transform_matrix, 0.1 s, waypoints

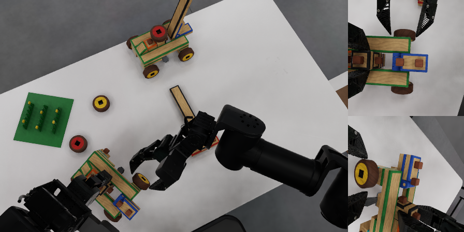R 368 20 75, -7 69 -72, 85 43 32, 60. L 391 117 122, 19 -28 -94, -37 87 -33, 31. Camera 221 -8 1004, 28 -13 -95, -43 -90 0
right matrix: -0.525 0.848 -0.074 0.368 0.591 0.426 0.685 0.020 0.612 0.316 -0.725 0.075; gripper: 0.060
left matrix: -0.911 -0.367 0.190 0.391 -0.408 0.870 -0.275 0.117 -0.065 -0.328 -0.942 0.122; gripper: 0.031

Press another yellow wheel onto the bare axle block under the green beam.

right matrix: -0.525 0.848 -0.076 0.368 0.590 0.426 0.686 0.020 0.614 0.315 -0.724 0.076; gripper: 0.068
left matrix: -0.909 -0.368 0.194 0.392 -0.411 0.868 -0.279 0.118 -0.066 -0.333 -0.940 0.121; gripper: 0.000
